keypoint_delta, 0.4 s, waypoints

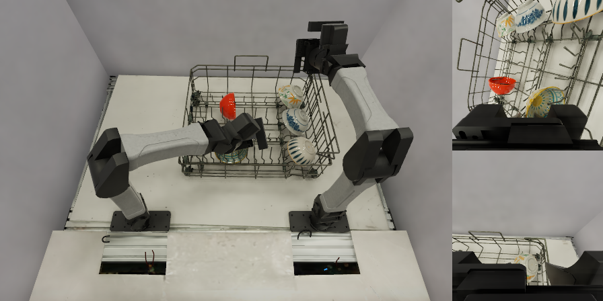R 280 591 661, -3 52 85, 100 -1 3, 74. L 7 714 448, 25 74 62, 23 58 -78, 28. Camera 858, 0 87 49, 100 0 0

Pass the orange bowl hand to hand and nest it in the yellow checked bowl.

R500500500495500500504500500 L502506506502497499503504493
